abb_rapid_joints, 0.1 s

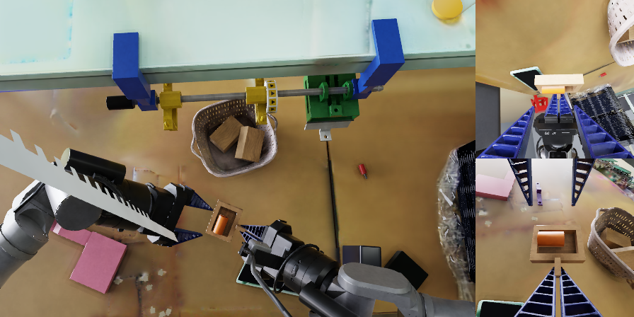R joints -31 -60 68 -133 -6 35 -65, 289 -9 112, 44 70 -56, 90 -37 24, 8. L joints -36 60 -35 -108 102 67 -9, 304 77 160, -9 -66 -75, 90 -38 23, 57. Camera 253 2 924, 24 0 -97, 0 -100 0
T_ROB_R: MoveAbsJ [-31.0,-60.2,67.7,-133.4,-5.7,35.3,-65.4], vmax, fine, tool0;
T_ROB_R: g_MoveTo 7.6;
T_ROB_L: MoveAbsJ [-36.4,60.4,-35.2,-107.8,101.6,66.8,-8.7], vmax, fine, tool0;
T_ROB_L: g_MoveTo 56.7;

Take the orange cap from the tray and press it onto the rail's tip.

T_ROB_R: g_MoveTo 0.0;
T_ROB_L: MoveAbsJ [-36.3,58.3,-36.4,-106.7,99.9,65.8,-8.6], vmax, fine, tool0;
T_ROB_L: g_MoveTo 55.8;
